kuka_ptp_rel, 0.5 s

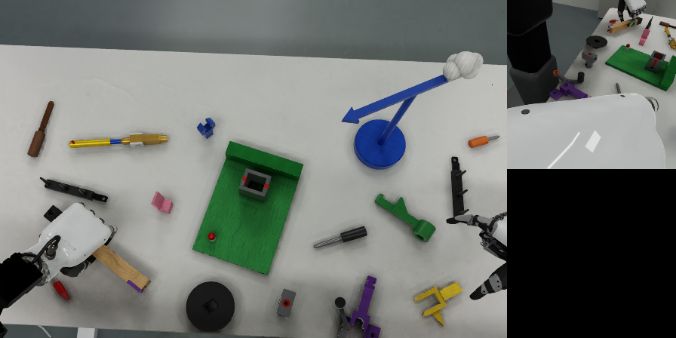R joints 42 -77 16 86 -71 3 44, 322 -299 154, -23 85 -48, 95 30 8, 95, tips -42 98 188, -33 204 188, -48 131 147, -67 136 137, -87 143 129. L joints -64 69 20 -107 112 14 11, 315 287 32, -8 -10 -99, 84 -54 -1, 26, tips 17 110 196, 17 171 199, 28 130 154, 49 134 148, 71 139 144. Camera 195 9 956, 30 2 -96, 6 -100 0

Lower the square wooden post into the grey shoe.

L: PTP_REL {A1 -9.21, A2 5.47, A3 -6.29, A4 -4.74, A5 -14.48, A6 -12.49, A7 -4.97}
L: GRIP(0.0)
